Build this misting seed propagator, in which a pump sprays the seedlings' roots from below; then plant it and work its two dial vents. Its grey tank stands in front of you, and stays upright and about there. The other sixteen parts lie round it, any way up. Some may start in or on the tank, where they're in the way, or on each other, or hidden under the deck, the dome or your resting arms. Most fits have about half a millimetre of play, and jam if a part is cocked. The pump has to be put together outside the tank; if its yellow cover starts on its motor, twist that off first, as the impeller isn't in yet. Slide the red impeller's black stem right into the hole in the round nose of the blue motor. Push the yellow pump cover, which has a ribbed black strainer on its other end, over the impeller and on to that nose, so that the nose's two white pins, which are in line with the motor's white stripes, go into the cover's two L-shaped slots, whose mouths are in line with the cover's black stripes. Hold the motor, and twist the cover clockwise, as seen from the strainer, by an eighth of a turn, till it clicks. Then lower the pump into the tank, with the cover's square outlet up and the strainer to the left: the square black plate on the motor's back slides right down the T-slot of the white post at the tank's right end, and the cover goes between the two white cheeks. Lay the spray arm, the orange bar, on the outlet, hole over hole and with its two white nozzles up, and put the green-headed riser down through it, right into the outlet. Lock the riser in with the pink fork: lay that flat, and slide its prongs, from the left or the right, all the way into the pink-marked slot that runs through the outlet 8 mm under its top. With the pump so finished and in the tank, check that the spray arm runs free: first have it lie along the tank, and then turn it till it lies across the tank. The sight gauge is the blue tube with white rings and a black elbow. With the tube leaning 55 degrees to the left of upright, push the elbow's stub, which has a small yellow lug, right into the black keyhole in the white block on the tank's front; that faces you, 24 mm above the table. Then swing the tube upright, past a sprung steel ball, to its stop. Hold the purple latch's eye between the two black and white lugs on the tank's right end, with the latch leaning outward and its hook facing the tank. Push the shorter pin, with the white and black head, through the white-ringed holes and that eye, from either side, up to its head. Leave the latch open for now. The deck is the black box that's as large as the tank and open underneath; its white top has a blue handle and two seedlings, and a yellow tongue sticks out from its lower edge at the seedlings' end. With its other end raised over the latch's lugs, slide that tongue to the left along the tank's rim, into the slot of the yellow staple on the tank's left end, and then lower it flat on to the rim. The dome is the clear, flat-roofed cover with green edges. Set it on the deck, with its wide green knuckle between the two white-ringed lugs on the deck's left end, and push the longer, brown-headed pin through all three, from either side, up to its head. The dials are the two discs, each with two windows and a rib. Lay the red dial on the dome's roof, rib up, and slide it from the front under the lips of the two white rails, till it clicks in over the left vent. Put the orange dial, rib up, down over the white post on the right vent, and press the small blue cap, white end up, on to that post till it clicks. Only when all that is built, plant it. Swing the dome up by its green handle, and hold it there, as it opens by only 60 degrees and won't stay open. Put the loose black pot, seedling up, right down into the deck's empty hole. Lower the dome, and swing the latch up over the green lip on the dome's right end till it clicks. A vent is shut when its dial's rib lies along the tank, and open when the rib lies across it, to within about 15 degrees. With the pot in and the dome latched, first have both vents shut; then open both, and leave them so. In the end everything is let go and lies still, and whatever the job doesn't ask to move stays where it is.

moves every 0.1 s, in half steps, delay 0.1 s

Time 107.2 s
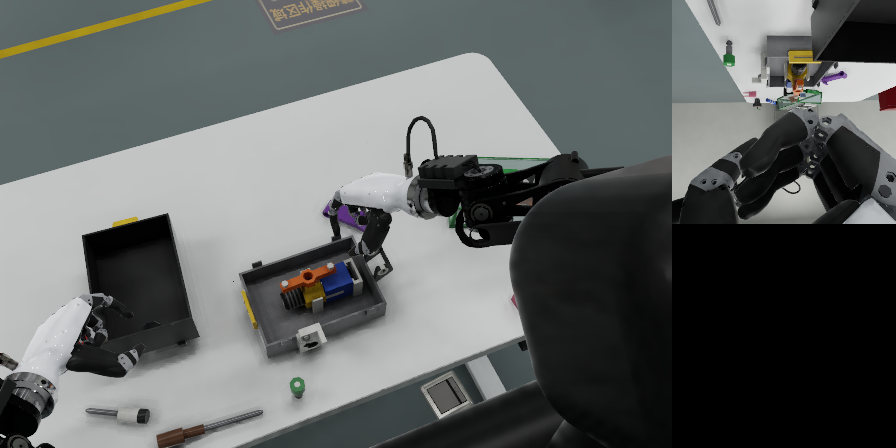C556 R506703383435565461447498585032e602638358 L439692341579548539457497590040e424630240

R553482519495506509500 L551530498495508515500
R568478530495510509500 L568536497494512517500
R541484517498506508500 L544518501499508510500
R541486517498506508500 L544518501498506508500
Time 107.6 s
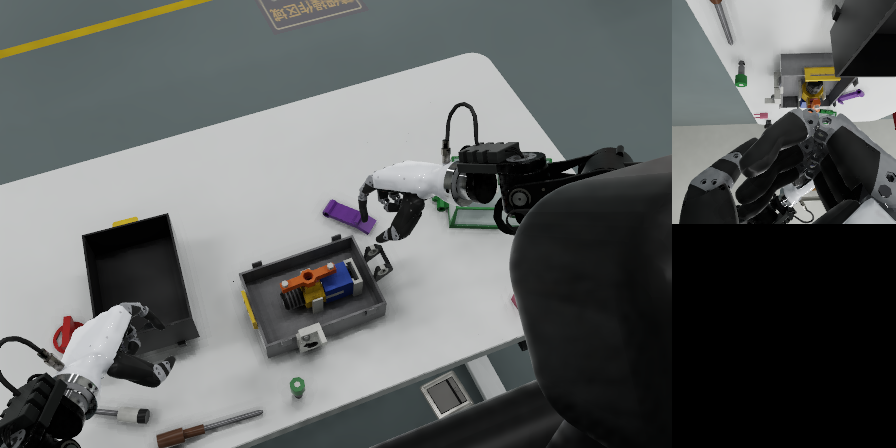C556 R516700387430561462451497587032e613636355 L448699340575557533462496592040e424633242

R553480519495506509500 L551532498495508515500
R568476530495510509500 L570536497494512517500
R541486517498506506500 L546518502498508508500
R541486517498506506500 L545518504498506508500
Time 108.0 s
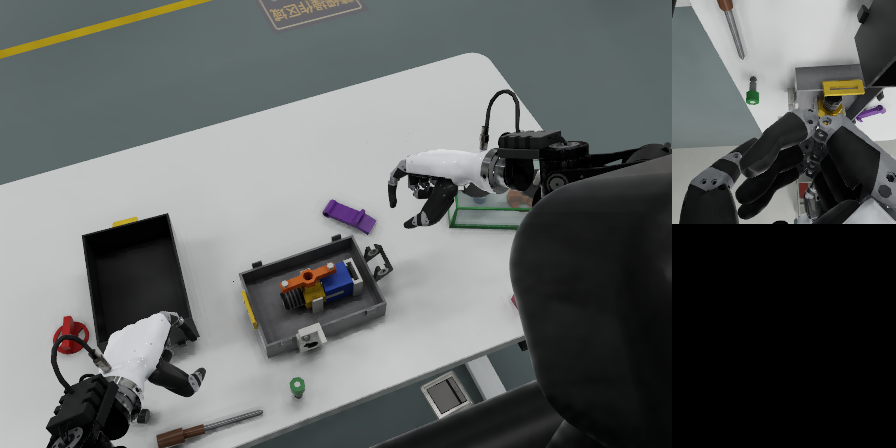C556 R526697390425556464455497589032e621633351 L457705339570566527467496594040e424637246

R553480519497506510500 L551530500495508515500
R570478531494508511500 L572534498495512515500
R543488518496506505500 L546518502498508508500
R544486520498508506500 L548518501498508508500
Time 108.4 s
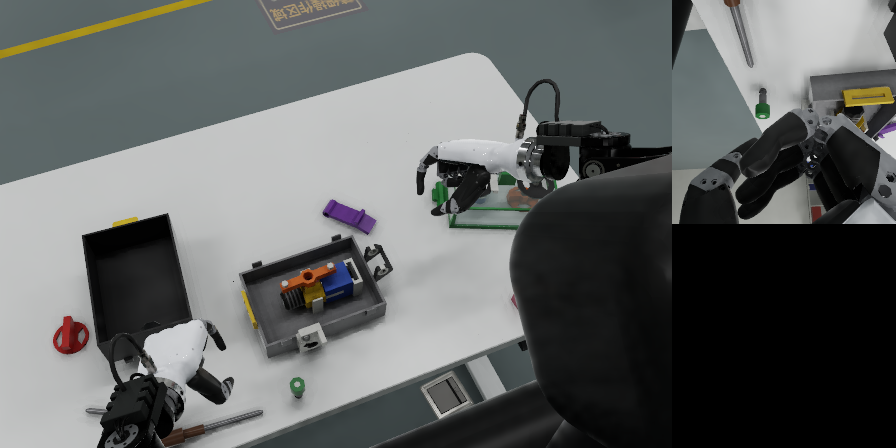C556 R535694393421550465458498591032e628631347 L465711338564574522472496596040e425642250

R552480521497506510500 L553530498494508517500e516548528
R570478531497510510500 L572536498494512517500e524560537
R544486520498506506500 L551524498498508506500
R544488519496506505500 L549524497496508507500
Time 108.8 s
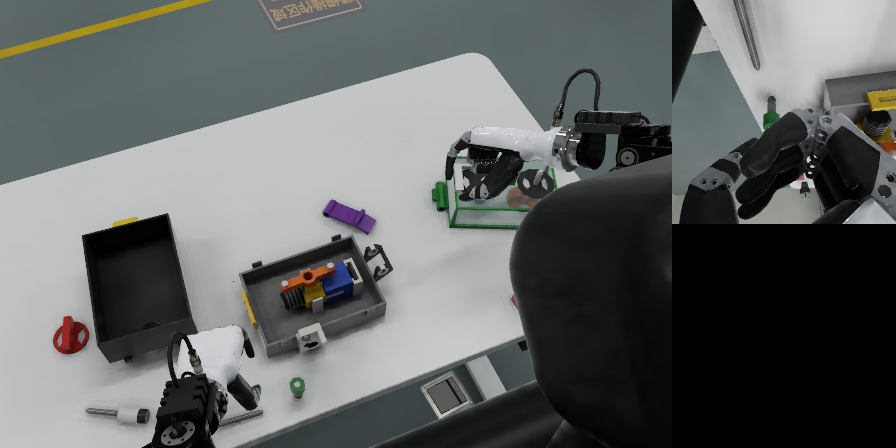C556 R546690398417544468463497593033e634629342 L475717337557581515478497598040e431654254

R554482522495506509500 L554532496495508515500
R572478532497510510500 L577552483489508513500e627658446
R544486520498508506500 L567552469485502500500
R544486520498508506500 L542520486494500492500
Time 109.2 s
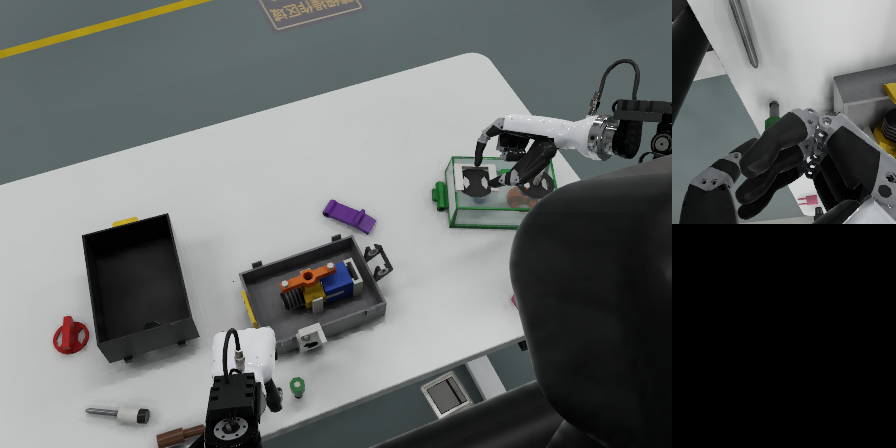C556 R556687402413539470467498594033e637627339 L484723337548587509484498599040e443671249

R554482522495506509500 L506502500
R566480530496510507500 Le529520482
R542486520498506506500 Le536526480
R533488515499504504500 L511508493
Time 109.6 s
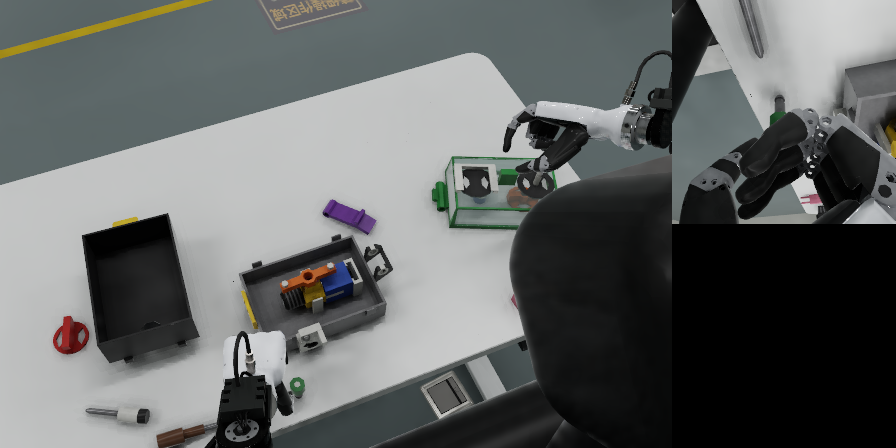C556 R565683405410533473471499596033e639626336 L485723337549587510483498599040e448675247

R534490513498504506500 L499500502
R535490515499506504500 L495498503e530518486
R528494511499504504500 L496498501e535522482
R522492509 L506504494
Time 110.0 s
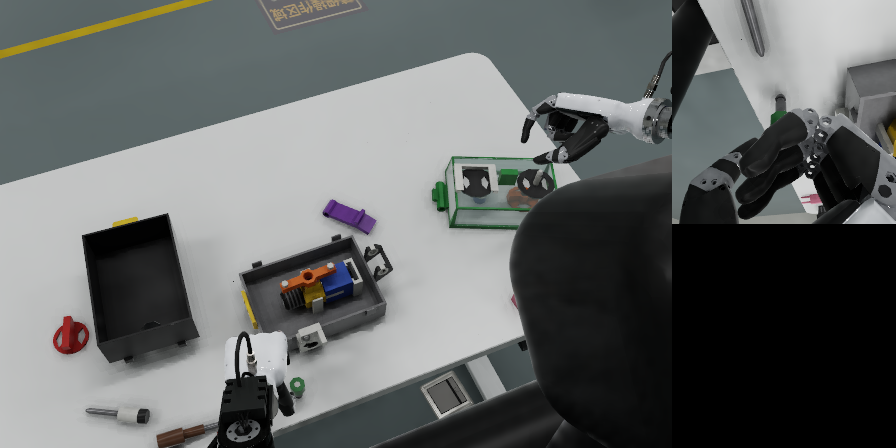C556 R571681407408530474473500596033e640625335 L485723337549587510483498599040e451678246

R518496508499504502500
R515496507 L496498501
R513496506499502502500 Le524514491
R513496506 Le524514491
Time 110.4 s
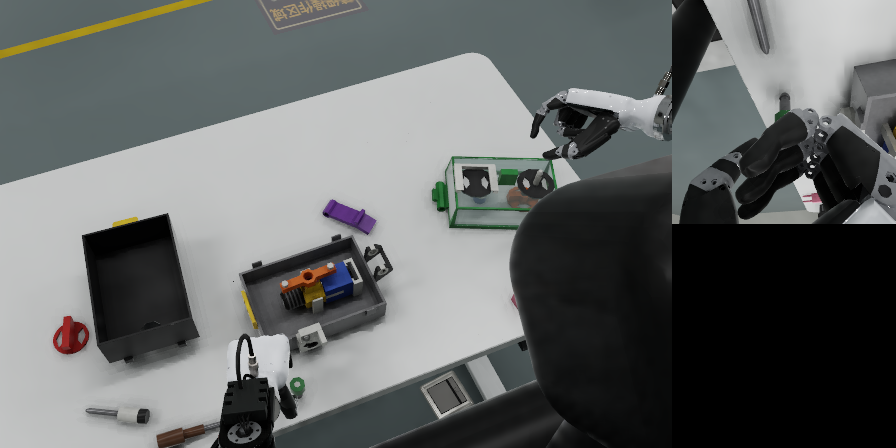C556 R574680408407528476474500597033e640625335 L484723337548587510483498599040e453679244

R513498506 L505502497
R511498504497502501500
R508498502 L497500501
R503500503 L497500501
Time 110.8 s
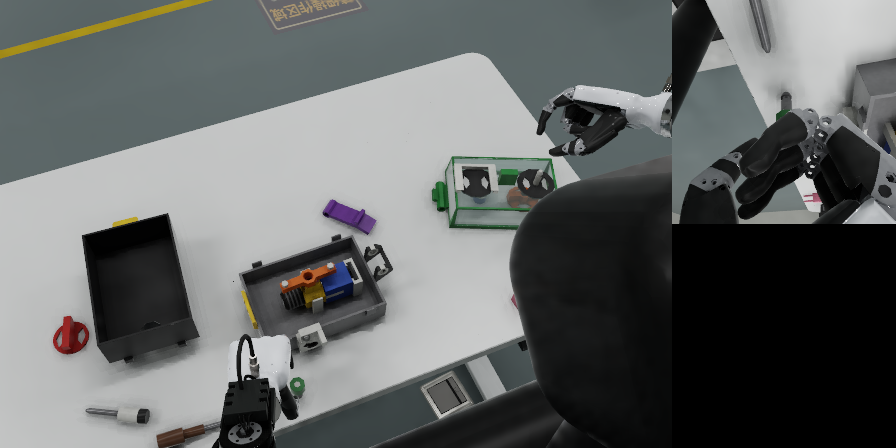C556 R576680409407527476475501597033e640625335 L485723337549587510483498599040e455680243

hold
hold
hold
hold
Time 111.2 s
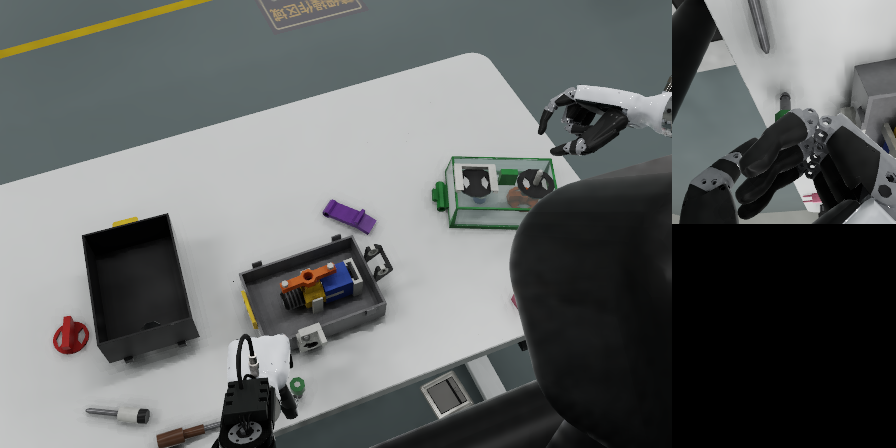C556 R576680409407527476476501597033e640625335 L485723337549587510483498599040e456680243

L502512501
L504522501
L508524501
L506518502
L506514502
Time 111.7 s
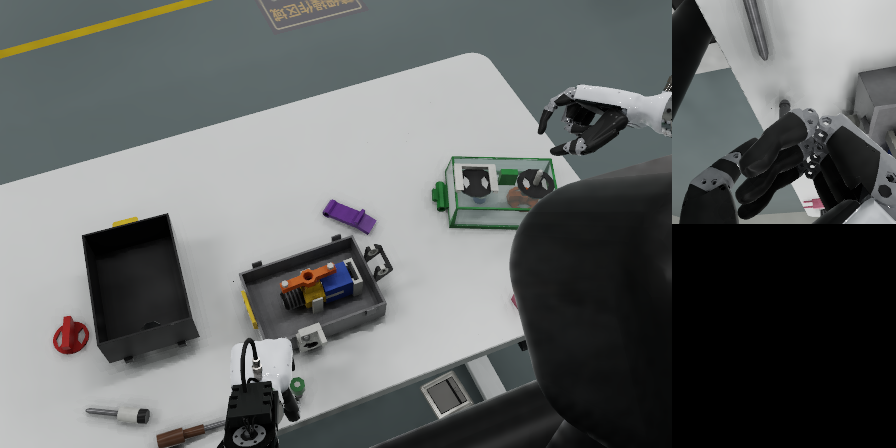C556 R576680409407527476475501597033e640625335 L486727337549587510483498599040e456680243

L502508501
L504506499
L504510501
L504512499
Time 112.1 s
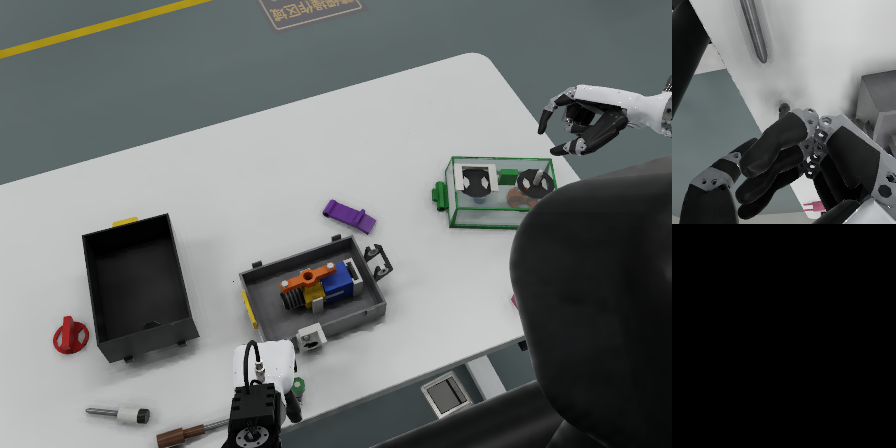C556 R576680409407527476475501597033e640625335 L486729337549587510483498599040e457681244

L502510501
L504506501500500500463
L504504501500500500463
L503500503500500500485
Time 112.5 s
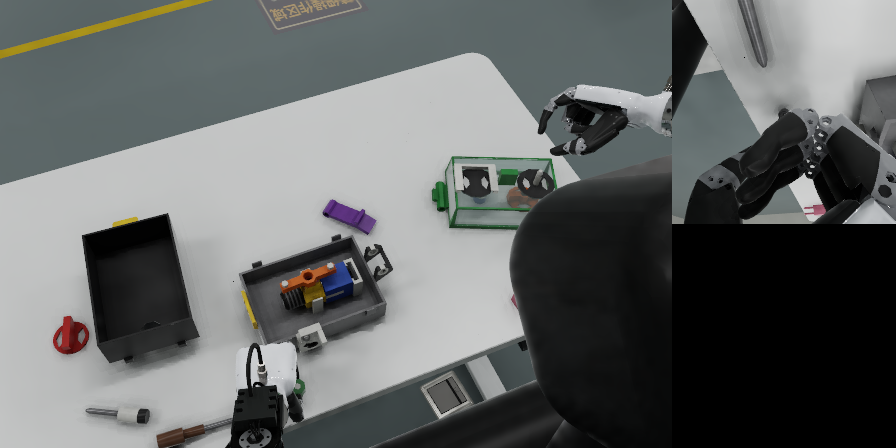C556 R576680409407527476475501597033e640625335 L487730337549587510483498599019e457681244

L500500500500500500485
L500500500500500500485
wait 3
L501460504
L503418509500502500490
L512402540503510499490
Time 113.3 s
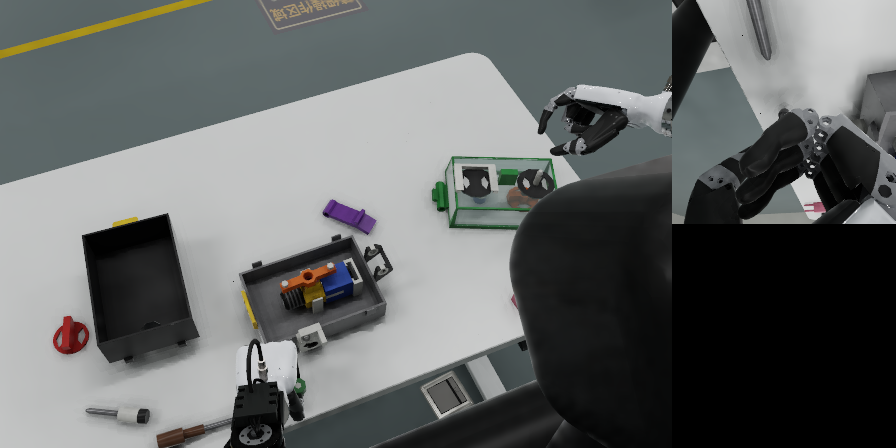C556 R576680409407527476475501597033e640625335 L487723337549587509483500599019e457681247

L525410559503518497490
L523430573505520497490
L520450574505518497490
L515464566503516499490
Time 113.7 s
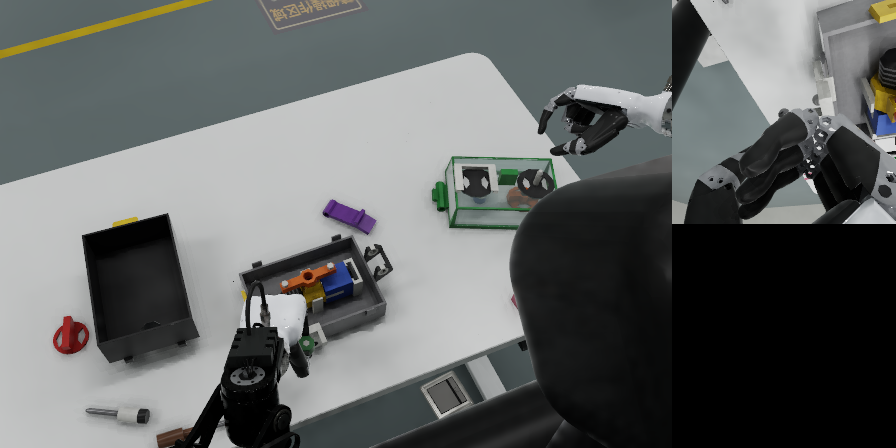C556 R576680409407527476475501597033e640625335 L491711349552586502495500600019e456680260

L511468569502516501490
L506472573502514501490
L503474570502514501490
L501486563503512503490e473452563
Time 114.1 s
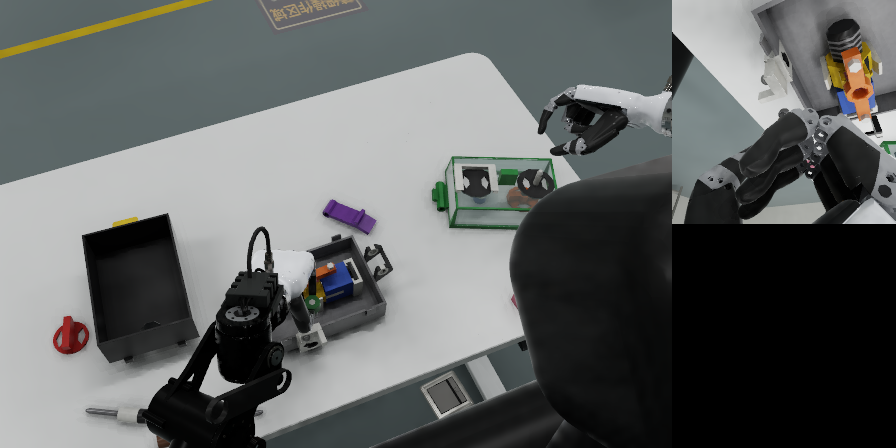C556 R576680409407527476475501597033e640625335 L492707362552585497506500600019e453675273

L495496555503508503490e473454550
L482496549
L490498539501502503490
L497500528502504501490
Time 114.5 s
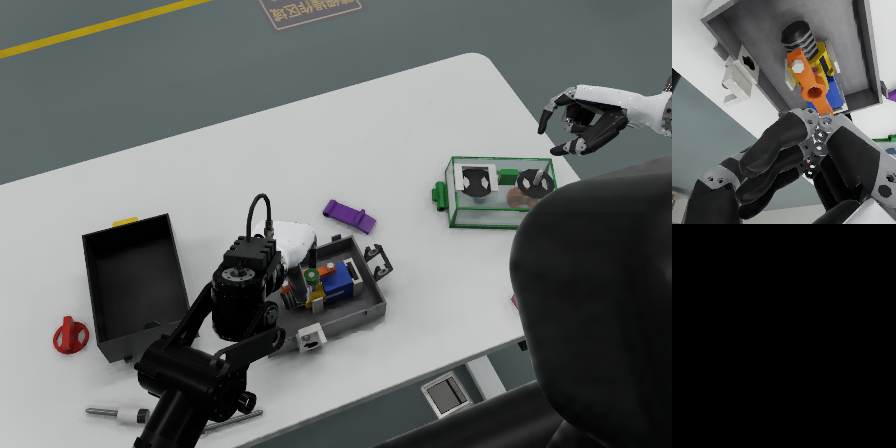C556 R576680409407527476475501597033e640625335 L491707371551586496510499600019e450668282

L499498523e491476520
L499498516e489478515
L491496516503502503490
L494500513
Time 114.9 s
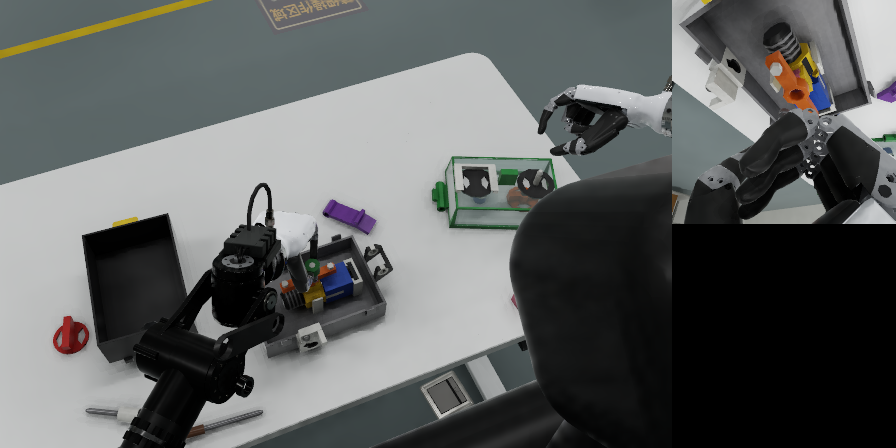C556 R576680409407527476475501597033e640625335 L492707374551586495512499599019e450665285

L494504511
L498504512
L501502511
L501500511
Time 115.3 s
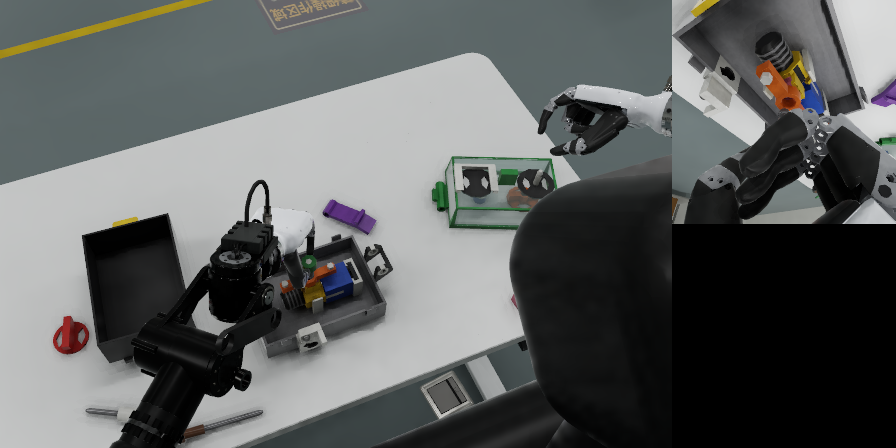C556 R576680409407527476475501597033e640625335 L490708376550586495512498599019e450664286

L502500507
L503498503
hold
hold
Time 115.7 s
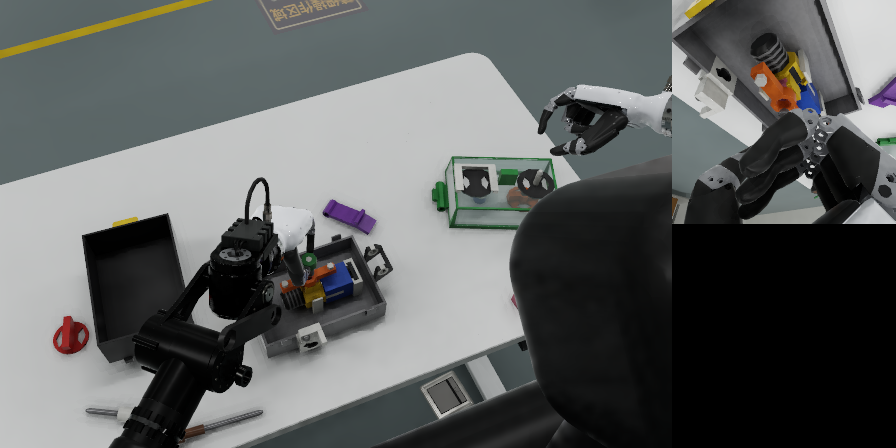C556 R576680409407527476475501597033e640625335 L490709377550586495512498599019e450664287

hold
L499502502495502503490
L499504502491502503490
hold
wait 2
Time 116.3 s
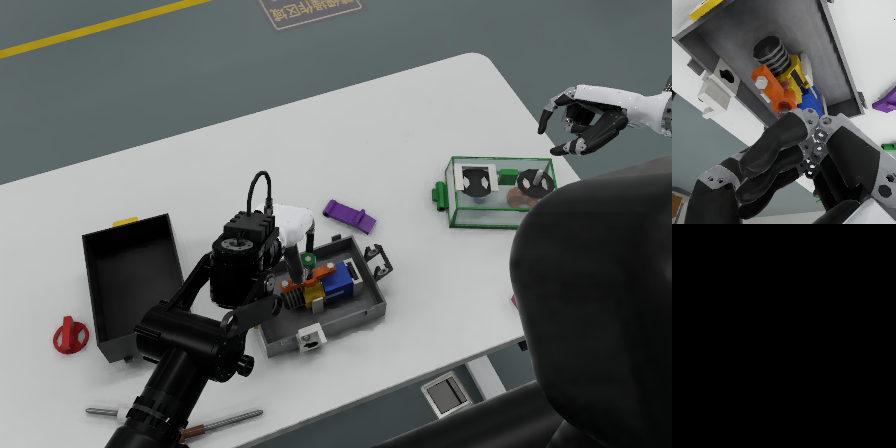C556 R576680409407527476475501597033e640625335 L490709377549587492513502599019e451663289

hold
L500504500
L500508500
L500510500
L500510500
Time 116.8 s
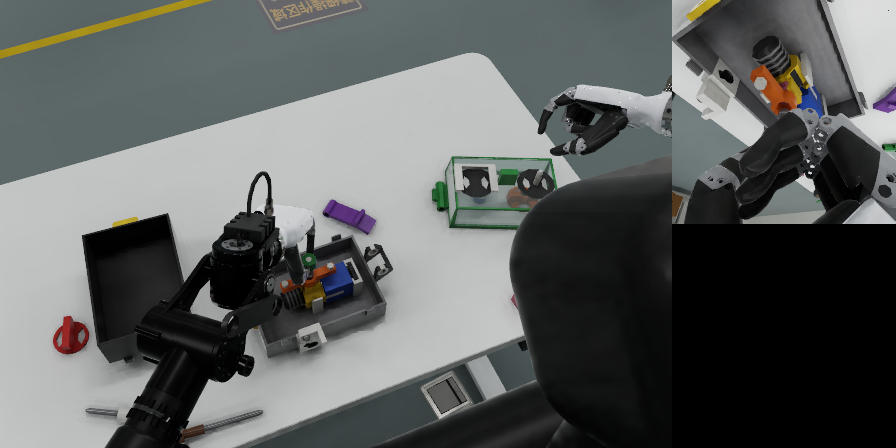C556 R576680409407527476475501597033e640625335 L490710377549587492513502599019e451663289

L498512499
L499512497
L501512498
L500514500e495492503
